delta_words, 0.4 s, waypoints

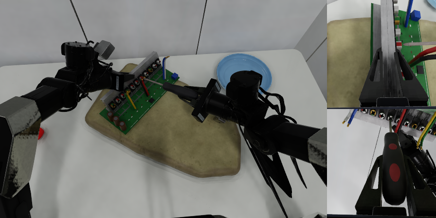R 57 496 322, -74 36 57, -50 28 -82, 26. L -105 540 412, 67 52 53, 73 -35 -59, 16. Camera 646, 0 88 48, 100 0 0

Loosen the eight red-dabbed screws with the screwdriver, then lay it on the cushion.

R left 4 down 2 away 2 tipaway 0 close 26 L left 2 down 2 tipnear 2 close 16
